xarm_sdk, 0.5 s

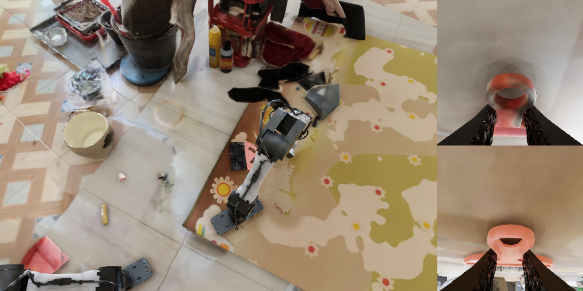R 164 -467 14, 22 44 -87, -90 44 0, 28. L 165 536 19, 11 -24 -96, 90 44 -1, 31. Camera -185 -43 1027, 42 -24 -88, -50 -87 0
right.set_servo_cartesian([163.8, -467.4, 13.9, -179.9, 29.7, -116.2])
right.set_gripper_position(255)
left.set_servo_cartesian([164.8, 535.6, 18.7, -179.6, 15.4, 116.4])
left.set_gripper_position(280)

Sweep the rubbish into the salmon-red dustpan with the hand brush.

right.set_servo_cartesian([169.5, -453.4, 76.6, -179.9, 26.7, -111.8])
right.set_gripper_position(0)
left.set_servo_cartesian([165.0, 535.3, 32.2, -179.1, 15.2, 116.6])
left.set_gripper_position(0)
